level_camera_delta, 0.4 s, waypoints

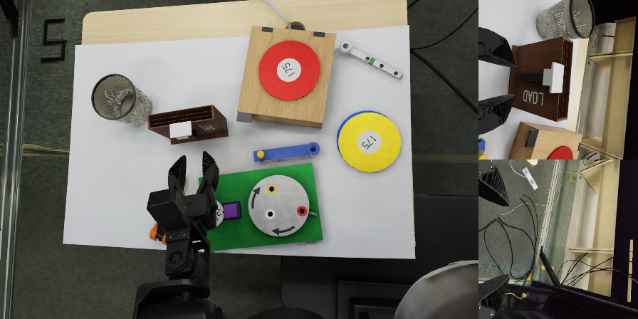R 560 670 323, -20 57 80, 97 0 24, 92. L -224 771 87, -13 56 82, 98 -3 18, 39. Camera 865, -17 98 10, 99 17 0

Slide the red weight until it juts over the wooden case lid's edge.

L537491460460479482501
